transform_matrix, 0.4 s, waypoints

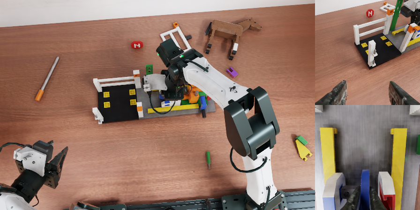R 386 -3 56, 0 25 -97, 100 3 1, 7. L 190 308 218, 80 -40 -45, -44 -90 1, 40. Camera 49 61 910, 33 -4 -94, -8 -100 1
right matrix: -0.029 1.000 0.003 0.386 0.967 0.027 0.255 -0.003 0.255 0.010 -0.967 0.056; gripper: 0.007
left matrix: 0.407 -0.443 0.799 0.190 -0.193 -0.897 -0.398 0.308 0.893 0.007 -0.450 0.218; gripper: 0.040

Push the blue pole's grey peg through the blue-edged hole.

right matrix: -0.049 0.999 -0.007 0.376 0.970 0.049 0.237 -0.003 0.237 0.005 -0.971 0.056; gripper: 0.000
left matrix: 0.402 -0.443 0.801 0.190 -0.196 -0.897 -0.397 0.307 0.894 0.002 -0.448 0.219
